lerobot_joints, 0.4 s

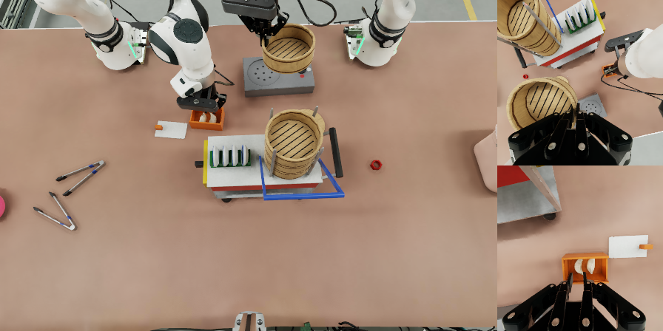R joints 56 11 -3 -139 1 150 60, 295 -130 83, 0 0 -100, -12 -99 0, 27. L joints -28 -4 -38 -114 6 108 -46, 248 59 351, 10 8 -99, -36 -93 -11, 8. Camera 829 27 933, -35 -2 -94, 0 100 -2
{"right_j1.pos": 55.9, "right_j2.pos": 10.9, "right_j3.pos": -2.9, "right_j4.pos": -138.5, "right_j5.pos": 0.8, "right_j6.pos": 150.5, "right_j7.pos": 60.3, "right_grip.pos": 30, "left_j1.pos": -27.8, "left_j2.pos": -4.4, "left_j3.pos": -37.7, "left_j4.pos": -114.1, "left_j5.pos": 5.8, "left_j6.pos": 108.3, "left_j7.pos": -45.8, "left_grip.pos": 8}

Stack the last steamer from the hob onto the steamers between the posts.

{"right_j1.pos": 55.9, "right_j2.pos": 10.9, "right_j3.pos": -2.9, "right_j4.pos": -138.4, "right_j5.pos": 0.8, "right_j6.pos": 150.3, "right_j7.pos": 60.3, "right_grip.pos": 30, "left_j1.pos": -26.3, "left_j2.pos": -5.0, "left_j3.pos": -35.1, "left_j4.pos": -107.3, "left_j5.pos": 9.2, "left_j6.pos": 103.9, "left_j7.pos": -29.0, "left_grip.pos": 0}
